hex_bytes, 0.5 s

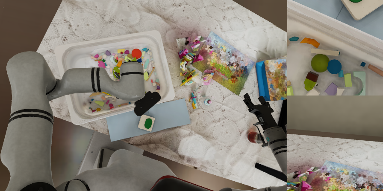R 554 543 16, 11 58 80, 99 1 -14, 64. L 64 712 49, 3 100 -3, -78 1 -62, 29. Camera 760, 20 98 4, 98 -20 0

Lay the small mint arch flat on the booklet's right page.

80080080080080080000083C80788B7FF85480F8DF
